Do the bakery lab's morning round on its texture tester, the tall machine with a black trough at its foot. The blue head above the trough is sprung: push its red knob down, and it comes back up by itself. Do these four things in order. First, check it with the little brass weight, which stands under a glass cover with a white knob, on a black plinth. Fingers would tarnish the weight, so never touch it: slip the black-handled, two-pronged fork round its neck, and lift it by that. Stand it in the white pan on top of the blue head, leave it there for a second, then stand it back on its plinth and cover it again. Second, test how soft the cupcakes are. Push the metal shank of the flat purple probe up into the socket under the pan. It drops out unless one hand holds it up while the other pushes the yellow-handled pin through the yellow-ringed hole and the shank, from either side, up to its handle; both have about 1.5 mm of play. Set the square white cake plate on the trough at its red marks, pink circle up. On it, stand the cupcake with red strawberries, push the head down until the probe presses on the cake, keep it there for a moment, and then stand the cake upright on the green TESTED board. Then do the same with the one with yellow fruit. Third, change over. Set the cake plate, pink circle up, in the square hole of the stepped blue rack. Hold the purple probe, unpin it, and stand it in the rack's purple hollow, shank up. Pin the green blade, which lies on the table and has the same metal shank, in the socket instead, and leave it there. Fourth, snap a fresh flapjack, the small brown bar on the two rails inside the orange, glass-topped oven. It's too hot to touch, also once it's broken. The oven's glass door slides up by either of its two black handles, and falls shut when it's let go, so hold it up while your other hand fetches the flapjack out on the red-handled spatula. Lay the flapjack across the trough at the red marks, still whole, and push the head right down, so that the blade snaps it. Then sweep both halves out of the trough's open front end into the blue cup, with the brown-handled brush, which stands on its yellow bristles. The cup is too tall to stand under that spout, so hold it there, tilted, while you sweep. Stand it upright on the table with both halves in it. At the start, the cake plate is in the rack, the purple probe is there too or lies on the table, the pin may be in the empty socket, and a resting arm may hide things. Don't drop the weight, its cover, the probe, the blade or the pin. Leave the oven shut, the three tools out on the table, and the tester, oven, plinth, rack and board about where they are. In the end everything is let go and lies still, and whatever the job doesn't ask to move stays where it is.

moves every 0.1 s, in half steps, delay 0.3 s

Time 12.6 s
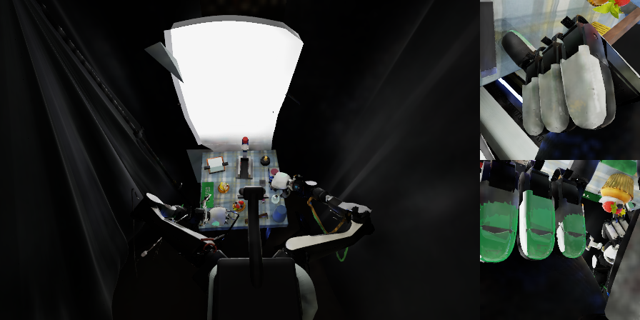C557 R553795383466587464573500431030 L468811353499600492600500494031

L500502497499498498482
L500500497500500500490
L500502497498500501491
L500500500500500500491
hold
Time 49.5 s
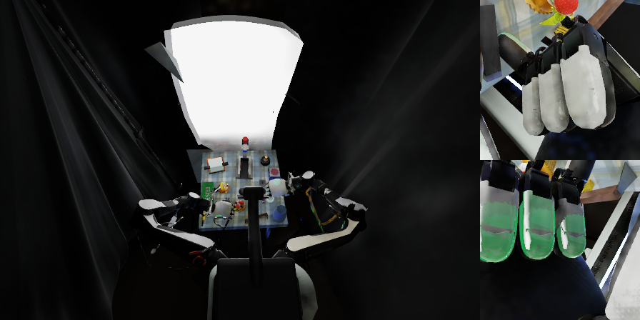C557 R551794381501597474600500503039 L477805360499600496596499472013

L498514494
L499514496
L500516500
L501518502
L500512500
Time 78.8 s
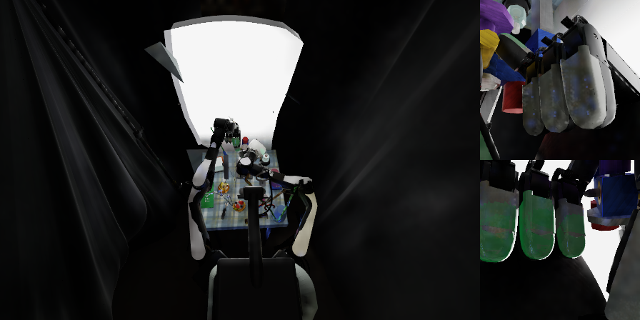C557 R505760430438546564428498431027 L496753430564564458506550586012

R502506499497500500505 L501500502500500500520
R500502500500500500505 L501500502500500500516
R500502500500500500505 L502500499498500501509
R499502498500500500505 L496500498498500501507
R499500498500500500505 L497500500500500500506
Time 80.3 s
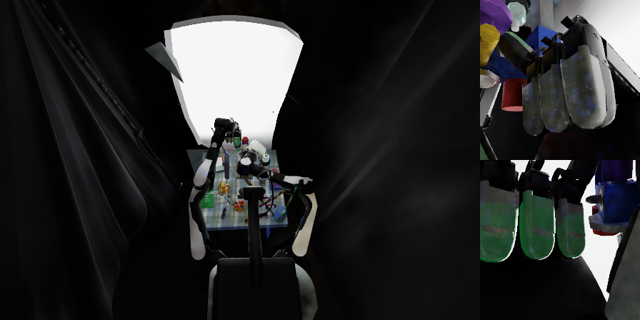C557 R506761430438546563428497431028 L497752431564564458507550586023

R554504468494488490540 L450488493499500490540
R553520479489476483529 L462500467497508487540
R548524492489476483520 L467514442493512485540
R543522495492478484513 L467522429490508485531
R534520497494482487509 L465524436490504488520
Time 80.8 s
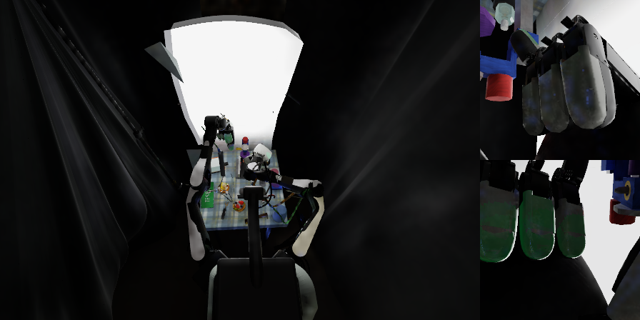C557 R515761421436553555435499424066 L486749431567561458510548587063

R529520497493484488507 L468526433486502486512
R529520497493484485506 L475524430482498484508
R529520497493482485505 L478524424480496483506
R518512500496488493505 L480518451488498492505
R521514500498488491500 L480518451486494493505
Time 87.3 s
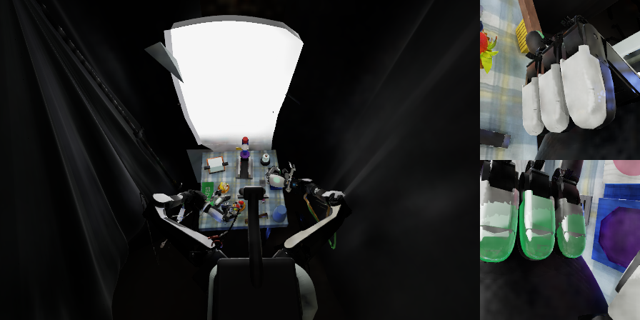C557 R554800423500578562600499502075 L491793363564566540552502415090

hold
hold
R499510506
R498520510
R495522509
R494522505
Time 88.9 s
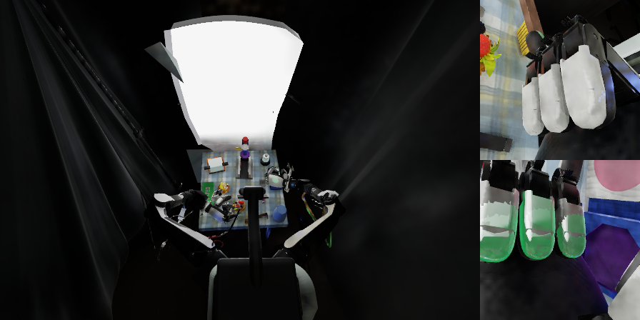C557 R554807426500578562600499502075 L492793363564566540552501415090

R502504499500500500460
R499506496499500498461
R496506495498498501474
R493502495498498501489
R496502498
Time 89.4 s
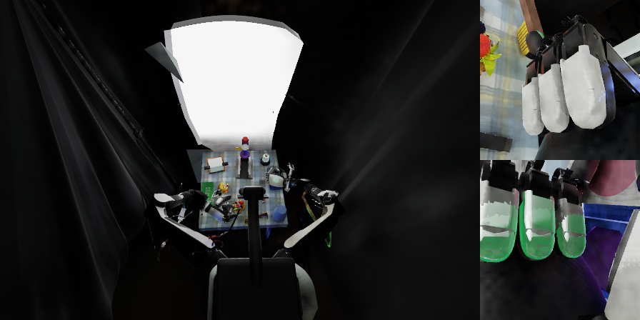C557 R555807427500577563600499502021 L492793364564566540552501415090

hold
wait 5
R499490498500500500540
R500480500500500500540
R493480498500496500540
R496484501502492499540
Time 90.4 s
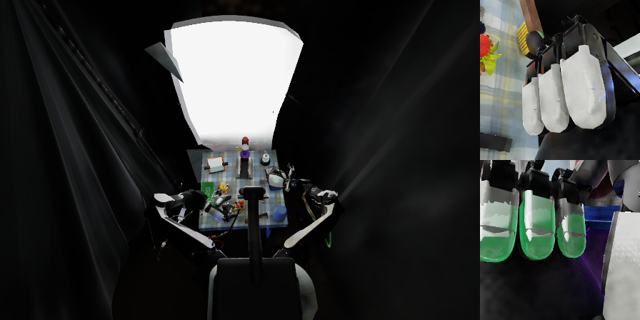C557 R554807427499578563600500503002 L492793364564566540552501415090

R494486499504488499540
R493490501503488500540
R493492501503488500532
R490492501503488500522
R495494504503492500514
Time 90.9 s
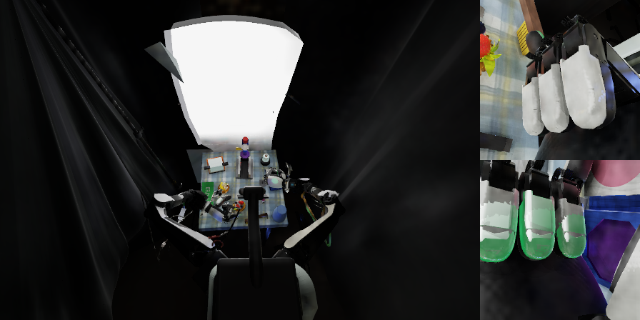C557 R550806424493579561599499511057 L492793364564566540552501415090

R504492507503498500510
R508490509504502499507
R509496508504502499506
R509502508503502500505
R508504506503502500505
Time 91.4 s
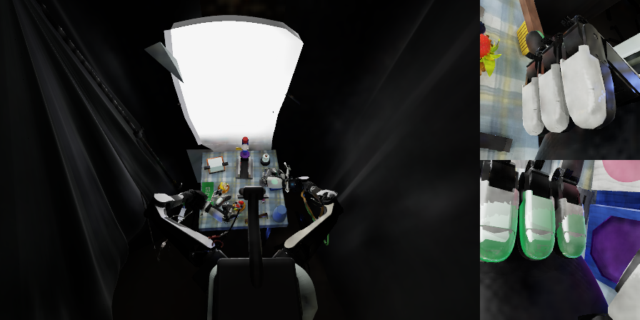C557 R548807423489579560598500518074 L492793364564566540552501415090

R509506505
R509508505
R508506506
R509500508
R508494506
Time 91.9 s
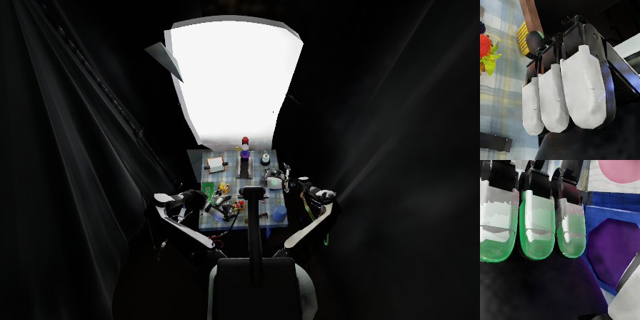C557 R547808423489579560598500518075 L492793364564566540552501415090

R509492508
R508492506
R509492508
R508494506
R507496505
R503496503
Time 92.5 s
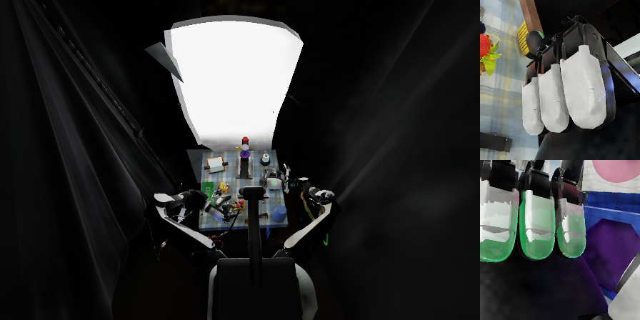C557 R548810424489579561598500518075 L492793364564566540552501415090

hold
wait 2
R502500499500500500473
R502500499500500500473
R500500500500500500480
R497500500500500500492
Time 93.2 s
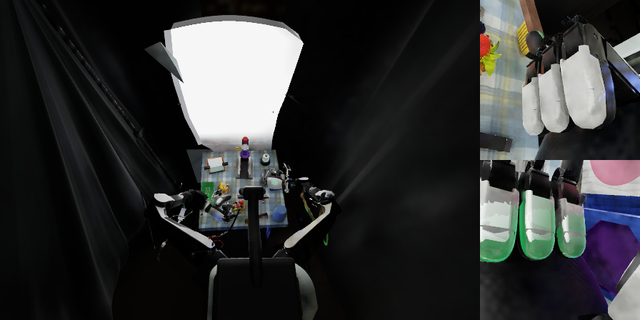C557 R548809424490578561599500517074 L492793364564566540552501415090

R497500500500500500492
R499502498500500500492
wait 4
R506500501500506500490
R513500503500510500490
R514500501500512500490
R518500503499514498490
R522500505499514498490
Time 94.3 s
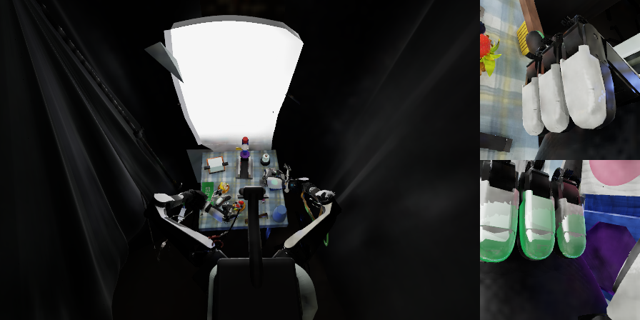C557 R548809424491578562599500515061 L492793364564566540552501415090

R522500505499514498490
R517500504499510498490
R510500502
R506500501
R506500501
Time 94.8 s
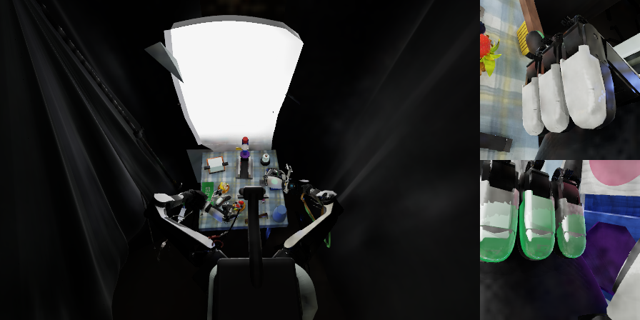C557 R551809425497578562600500505061 L492793364564566540552501415090

R506498501
R504500499
R503500500
hold
hold
R498482501
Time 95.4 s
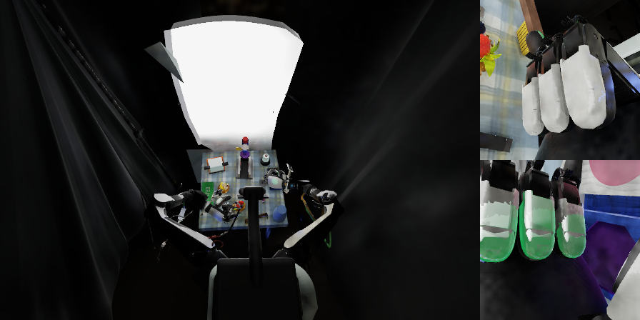C557 R552809425498579562600500504061 L492793364564566540552501415090

R497466500
R496450501
R494442499
R471432490
R449422480501502502490
R420418470503504503490
R405422464
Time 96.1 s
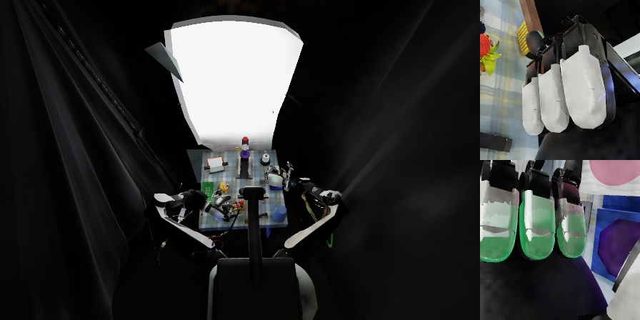C557 R552801425499579561600499503061 L492793364564566540552501415090

R408442465503502503490
R415458470
R420472473501502502490
R443482482
R435490481501500502490
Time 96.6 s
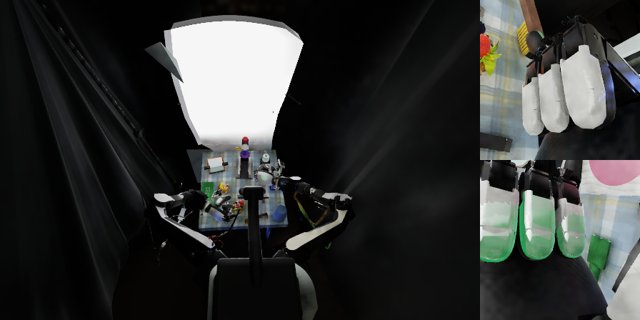C557 R533786418501578562600499499061 L492793364564566540552501415090

R425494482
R415494480498502501490
R432496481
R439504486
R446508495
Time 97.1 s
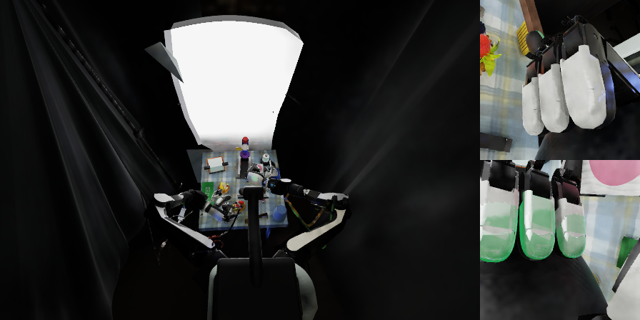C557 R521783415505577563600498494061 L492793364564566540552501415090

R452510498500500503490
R455508499
R464512501
R475510508497500503490
R481506511
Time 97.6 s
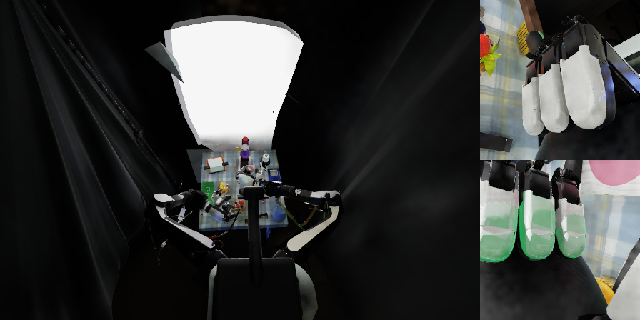C557 R510784414504577564600499495061 L492793364564566540552501415090

R483504511
R482504513
R482504513
R482502510
R485498504
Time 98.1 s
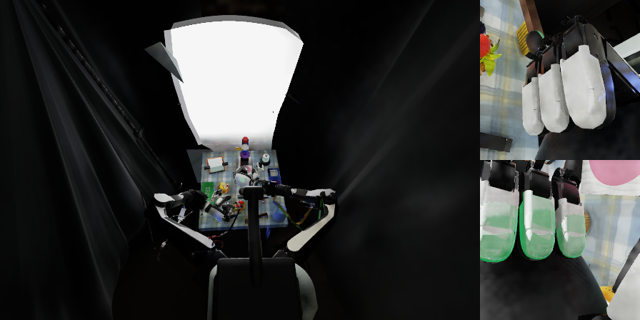C557 R508786416505578562600499494061 L492793364564566540552501415090

R490496501
R493496501
R493496501
R493496501
R494496499
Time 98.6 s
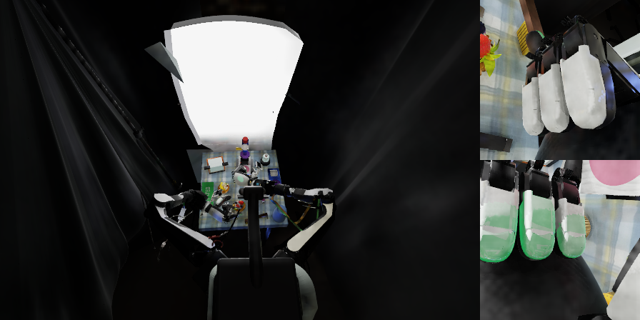C557 R506787417504578562600499494061 L492793364564566540552501415090

R497498500
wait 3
R499502511
R500502521
R499500530500500497490
R499500530
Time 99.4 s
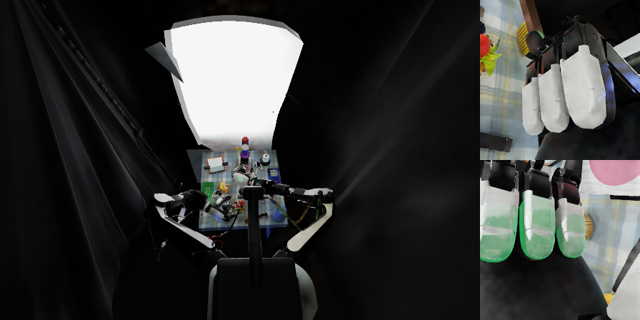C557 R505787417504578562600500495061 L492793364564566540552501415090

R497500531503498497490
R497504528
R500504521
R498504517
R497506513
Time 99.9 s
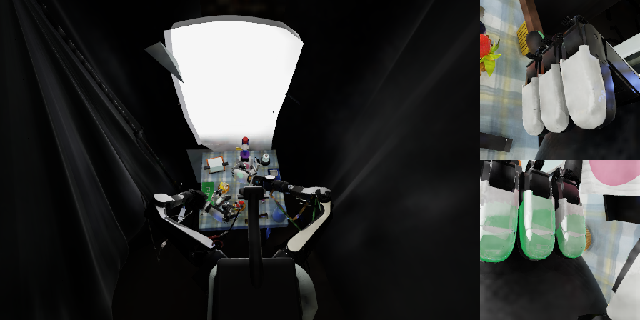C557 R505788423504579561600499494061 L492793364564566540552501415090

R500508516
R501506510
R501508510
R501510510
R501510510
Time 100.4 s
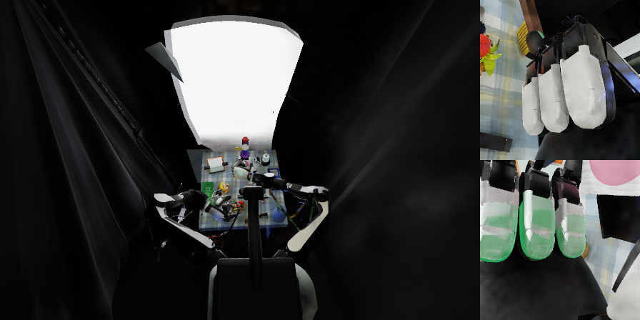C557 R505789428504579562600499495061 L492793364564566540552501415090

R501506507500500500524
R501504502500500500524
R500504500499500498517
R502504499499500498511
R500502500500500500508
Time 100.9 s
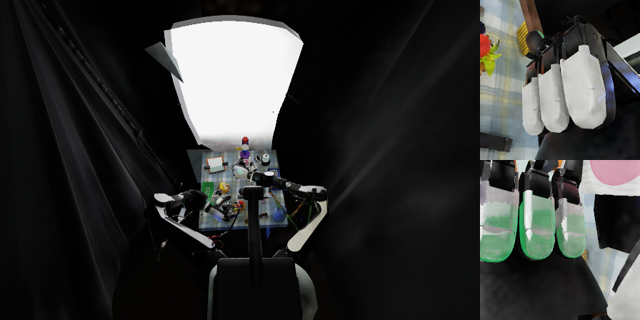C557 R505790430504578562600500495065 L492793364564566540552501415090

R502502499500500500506
R502502499500500500505
R502502499500500500505
R500502500500500500505
R500500500500500500505
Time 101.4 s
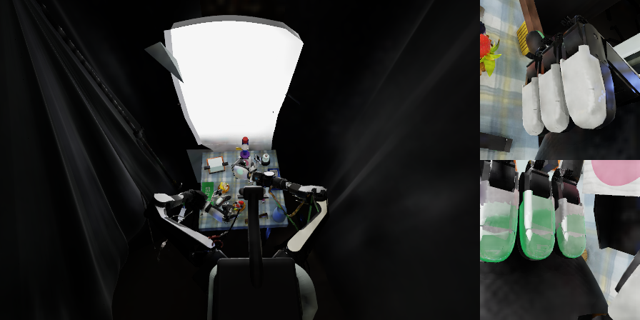C557 R505790430504579562600499495074 L492793364564566540552501415090

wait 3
R500498482
R500496463
R498498444
R498498439
R500498440496500501460
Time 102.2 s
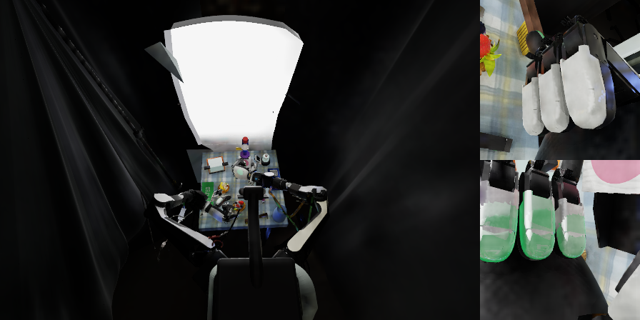C557 R505790427503578563600499495075 L492793364564566540552501415090

R498498442494498502460
R477470451496492511460
R461446460498486520460
R451416476505482525462
R447398487510480528475
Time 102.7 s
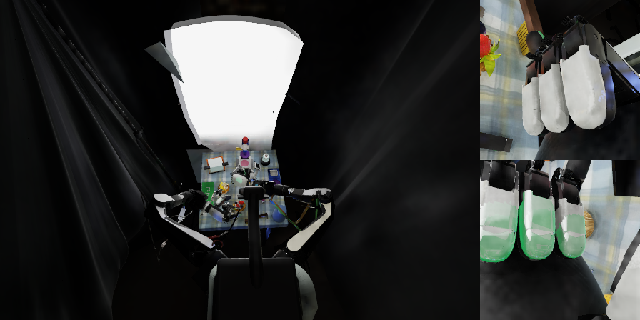C557 R503788414500579561600501498040 L492793364564566540552501415090

R455390496512480527490
R457392499511478525500
R464388504514476520500
R467388507515476518500
R476384515516478513500
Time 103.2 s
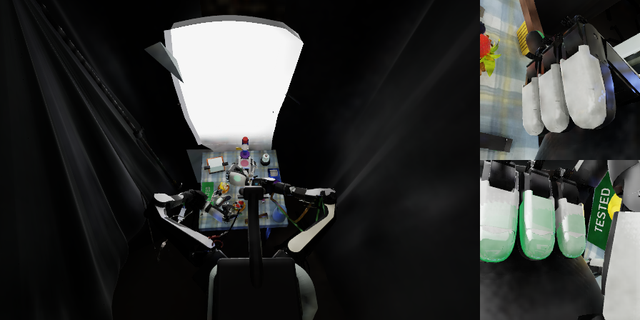C557 R492769410476575562597521513000 L492793364564566540552501415090

R480386517512476508500
R493390532514478498500
R503398544512480490500
R519424560507490484500
R528444568503498479500
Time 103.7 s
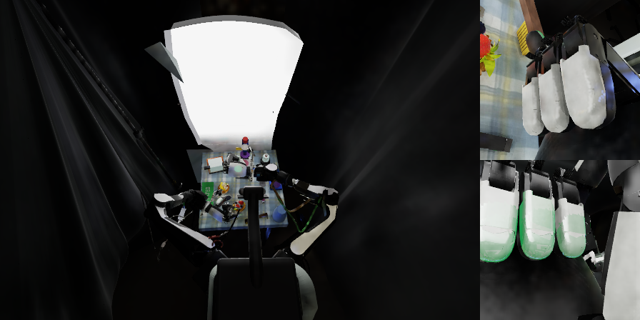C557 R485744411455567559589529534000 L492793364564566540552501415090

R528464562502502480500
R530476561497506481500
R536488561492510481500
R536488559493512482500
R535496551493512485500
